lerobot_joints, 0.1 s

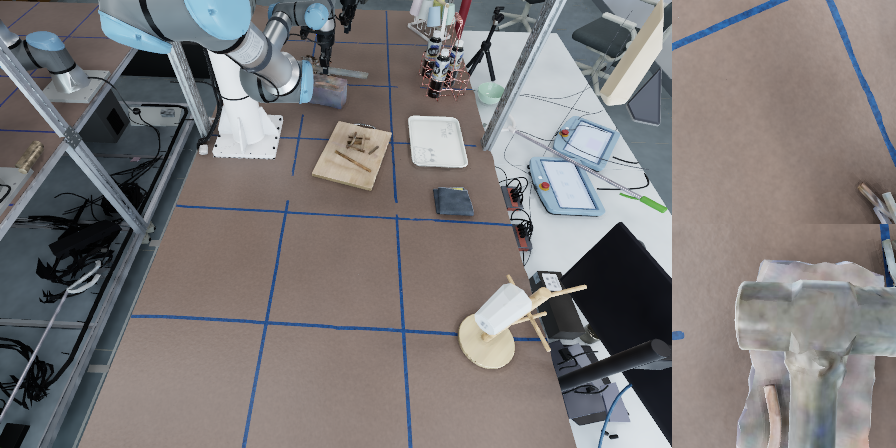R joints 14 -6 54 -94 99 -92, 302 276 151, 0 -1 -100, 16 99 -1, 26. L joints -56 -82 -123 -96 -126 -21, 386 521 205, 0 0 -100, -41 -91 0, 21. Camera 409 -1132 990, -2 57 -82, 100 5 0
{"right_j1.pos": 14.4, "right_j2.pos": -6.0, "right_j3.pos": 53.7, "right_j4.pos": -94.1, "right_j5.pos": 99.1, "right_j6.pos": -92.4, "right_grip.pos": 30, "left_j1.pos": -55.9, "left_j2.pos": -81.8, "left_j3.pos": -123.2, "left_j4.pos": -96.3, "left_j5.pos": -125.7, "left_j6.pos": -21.4, "left_grip.pos": 24}

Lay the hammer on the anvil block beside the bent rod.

{"right_j1.pos": 14.1, "right_j2.pos": -4.2, "right_j3.pos": 51.2, "right_j4.pos": -92.9, "right_j5.pos": 99.2, "right_j6.pos": -94.2, "right_grip.pos": 0, "left_j1.pos": -55.9, "left_j2.pos": -81.8, "left_j3.pos": -123.2, "left_j4.pos": -96.3, "left_j5.pos": -125.7, "left_j6.pos": -21.4, "left_grip.pos": 25}
